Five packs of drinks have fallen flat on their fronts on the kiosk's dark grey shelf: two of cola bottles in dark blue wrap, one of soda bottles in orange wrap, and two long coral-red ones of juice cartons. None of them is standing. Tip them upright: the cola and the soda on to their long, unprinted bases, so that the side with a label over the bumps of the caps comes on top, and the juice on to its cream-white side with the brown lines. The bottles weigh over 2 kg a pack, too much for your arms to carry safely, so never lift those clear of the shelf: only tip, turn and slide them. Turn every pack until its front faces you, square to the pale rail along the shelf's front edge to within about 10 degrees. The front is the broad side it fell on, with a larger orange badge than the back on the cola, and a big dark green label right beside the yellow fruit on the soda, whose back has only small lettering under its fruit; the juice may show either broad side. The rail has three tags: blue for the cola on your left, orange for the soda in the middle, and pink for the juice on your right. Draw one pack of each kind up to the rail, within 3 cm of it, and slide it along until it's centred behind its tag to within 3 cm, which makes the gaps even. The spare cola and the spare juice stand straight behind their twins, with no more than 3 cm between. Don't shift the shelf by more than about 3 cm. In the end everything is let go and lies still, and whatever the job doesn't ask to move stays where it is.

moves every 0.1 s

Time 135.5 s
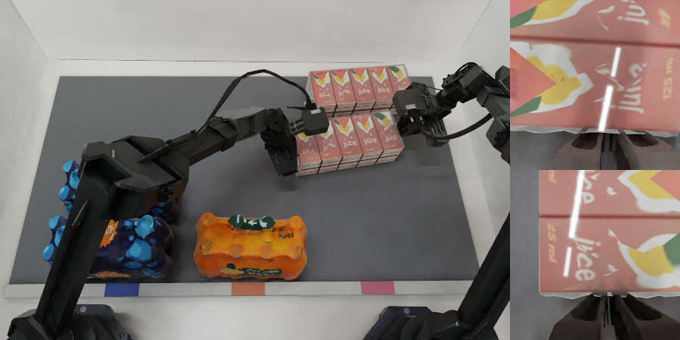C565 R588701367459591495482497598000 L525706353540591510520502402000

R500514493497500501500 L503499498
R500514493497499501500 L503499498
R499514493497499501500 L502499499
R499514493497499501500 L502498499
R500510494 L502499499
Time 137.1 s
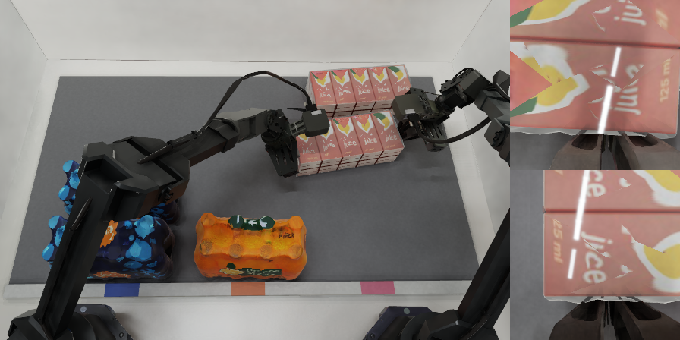C565 R588704365459591493481499598000 L526706353540591510520502402000

hold
R501500514503500502500 L493500512501500499500
R502502527506500504500 L486501523503501498500
R502501534512500507500 L483503532507500495500
R503500532516500509500 L482505538510498493500
R504498523514501508500 L488507529507497495500
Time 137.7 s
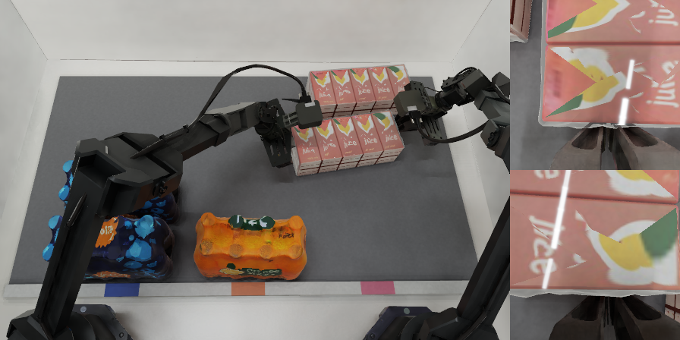C565 R588707374451587503480485597000 L524703361546587518517511402000

R504497516511502506500 L493512515502497498500
R486496509506499504500 L507514501499500500500
R468497503502496503500 L520515493499502500500
R449497499499491503500 L533510483500505499500
R436494499499488504500 L544507471500508498500
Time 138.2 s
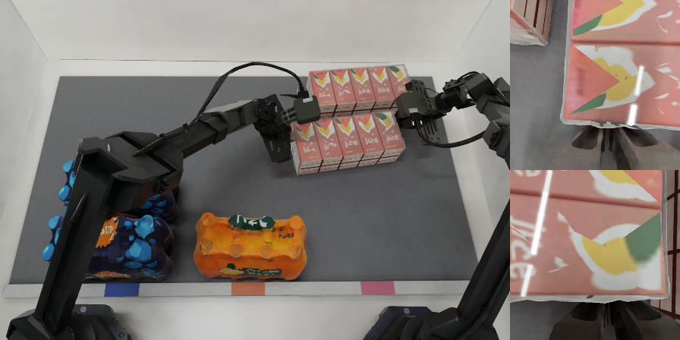C565 R587707376447584509482478596000 L525704364547586520519513403000

R429488499499486504500 L549498468501509497500
R423484498499485505500 L554490464501509497500
R425478496498485504500 L553484462500509497500
R426471496497485504500 L553477460499509496500
R428463493496486504500 L552469456498510496500
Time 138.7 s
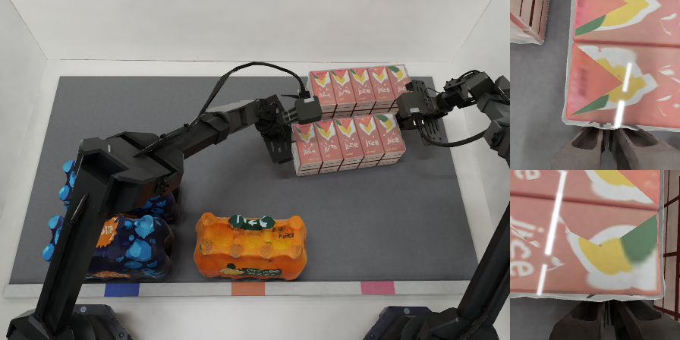C565 R587706375448585507480480596000 L525704363546587519519511403000

R429457492495486504500 L552462455498510495500
R436453489494488504500 L550454454497509494500
R444453486493489503500 L546452454496507494500
R453456482492491503500 L543454452495507494500
R463460479491493502500 L539457453496506495500
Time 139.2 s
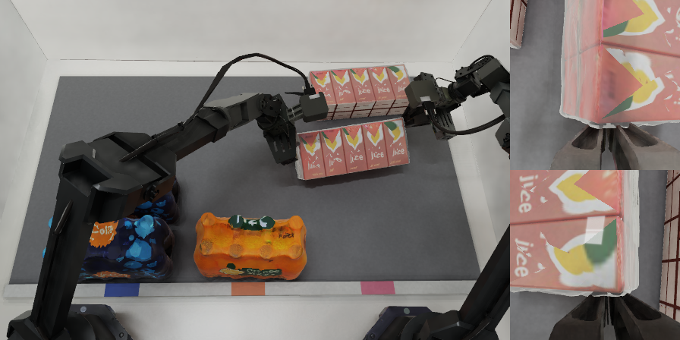C565 R588693368450587497479491597000 L526694355546588510518502402000

R473466475491495502500 L534463452498505495500
R482470473491497501500 L531468453500505496500
R487479470494498502500 L527477454501504496500
R491484468498498502500 L523483458501502496500
R494490471500499502500 L516491466501500497500
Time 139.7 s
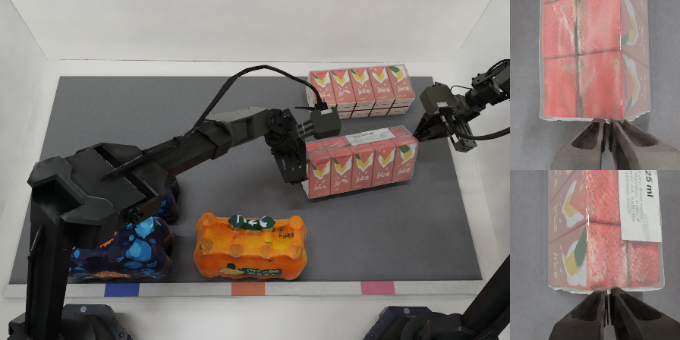C565 R592687354451587490481501598000 L530688340547588507517499401000

R497495475501499501500 L509496475500499498500
R499497485502500500500 L502500488500498499500
R502498492502501499500 L497502499
R501501494 L496506501
R501502493 L496510499
